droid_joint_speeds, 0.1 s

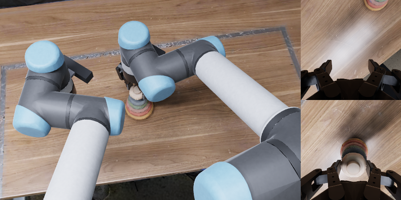R joints -164 -68 96 -118 -90 60, 543 47 126, -1 0 -100, -69 -72 0, 49. L joints -197 -91 114 -112 -90 26, 471 246 194, -1 0 -100, -69 -73 0, 73. Camera 22 92 1146, 43 -7 -90, -16 -99 0

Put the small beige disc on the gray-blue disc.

[0.00, 0.01, 0.01, -0.02, 0.00, 0.00, 0.90, 0.00, 0.00, 0.00, 0.00, 0.00, 0.00, 0.14]
